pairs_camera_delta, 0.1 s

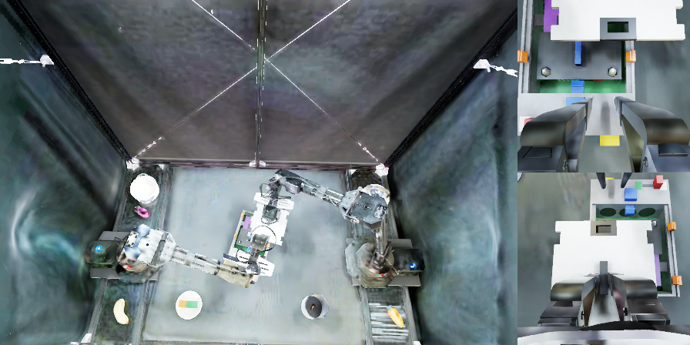R 44 187 1182, -15 80 58, -96 -25 11, 10. L -12 321 1132, 13 -5 99, 96 26 -11, 20. Camera 1251, 2 -45 -89

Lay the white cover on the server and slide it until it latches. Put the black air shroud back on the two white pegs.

R: position x=-35 y=+8 z=-1 rotation rx=+0.0 ry=-0.8 rz=+1.4 grip=-10 | L: position x=+3 y=+14 z=+1 rotation rx=+1.0 ry=+0.1 rz=-0.1 grip=+1
